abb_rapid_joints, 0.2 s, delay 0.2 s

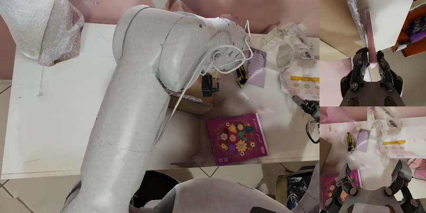R joints -68 -69 102 -98 -62 -23 63, 554 -350 192, 78 21 -59, 27 -96 2, 120. L joints 143 89 -123 -79 -34 -42 -72, 387 179 213, -27 38 -88, -96 -10 25, 22. Camera 74 247 927, 32 -10 -94, 29 -94 20
T_ROB_R: MoveAbsJ [-67.9,-68.8,102.5,-97.5,-62.3,-23.0,63.5], vmax, fine, tool0;
T_ROB_R: g_MoveTo 120.2;
T_ROB_L: MoveAbsJ [143.1,88.6,-122.7,-78.9,-33.8,-42.5,-72.3], vmax, fine, tool0;
T_ROB_L: g_MoveTo 22.5;

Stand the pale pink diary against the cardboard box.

T_ROB_L: MoveAbsJ [143.2,88.6,-122.3,-78.9,-34.2,-42.3,-72.5], vmax, fine, tool0;
T_ROB_L: g_MoveTo 0.0;
